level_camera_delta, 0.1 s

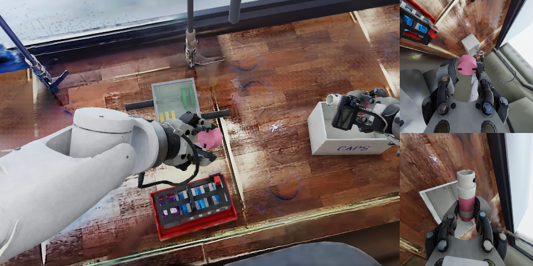R 358 736 378, -35 70 62, 25 -57 78, 33. L 15 616 244, 60 72 34, 17 -53 83, 41. Camera 898, 0 92 38, 100 0 0

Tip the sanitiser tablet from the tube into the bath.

R535503511505510496467 L500500500500500500459
